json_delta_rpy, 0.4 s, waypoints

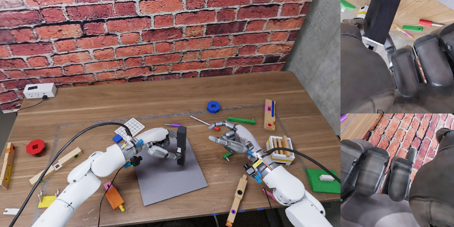R 479 -142 222, 25 97 -8, -93 26 25, 38, tips -60 -142 231, -56 -187 232, -26 -147 132, -5 -150 127, 11 -158 120. L 477 -39 136, -30 -66 -69, 91 -41 0, 25, tips -71 151 216, -71 184 216, -34 149 120, -14 153 120, 4 157 115. Camera 41 66 873, 64 -10 -76, -15 -99 0

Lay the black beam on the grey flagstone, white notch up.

{"right": {"position": {"x": -0.5, "y": 0.2, "z": -0.3}, "rotation": {"roll": 0.0, "pitch": -0.1, "yaw": 0.2}, "grip": 0.43, "thumb": {"thumb_x": 0.1, "thumb_y": -0.2, "thumb_z": 0.0}, "index": {"index_x": 0.1, "index_y": 0.3, "index_z": -0.1}}, "left": {"position": {"x": 8.1, "y": 9.0, "z": -9.6}, "rotation": {"roll": 9.6, "pitch": -12.0, "yaw": -8.9}, "grip": 0.00, "thumb": {"thumb_x": 0.1, "thumb_y": 0.1, "thumb_z": 0.0}, "index": {"index_x": 0.1, "index_y": -0.3, "index_z": -0.1}}}
